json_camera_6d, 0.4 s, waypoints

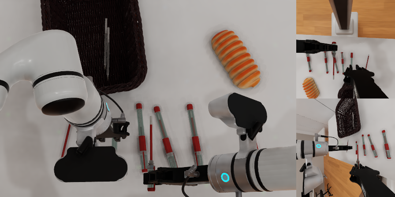R 9 140 698, -70 19 69, 71 20 67, 13. L -73 71 758, 9 29 95, -100 3 8, 23. Camera 848, -1 -28 -96
{"right": {"position": [0.009, 0.140, 0.698], "rotation": [0.008, -0.960, 0.281, 0.713, 0.202, 0.672], "gripper": 0.013}, "left": {"position": [-0.073, 0.071, 0.758], "rotation": [0.010, 0.957, -0.289, -0.996, 0.034, 0.080], "gripper": 0.023}}

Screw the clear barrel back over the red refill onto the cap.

{"right": {"position": [0.009, 0.140, 0.698], "rotation": [0.007, -0.960, 0.281, 0.713, 0.202, 0.672], "gripper": 0.000}, "left": {"position": [-0.072, 0.087, 0.811], "rotation": [0.001, 0.957, -0.289, -1.000, 0.009, 0.023], "gripper": 0.023}}
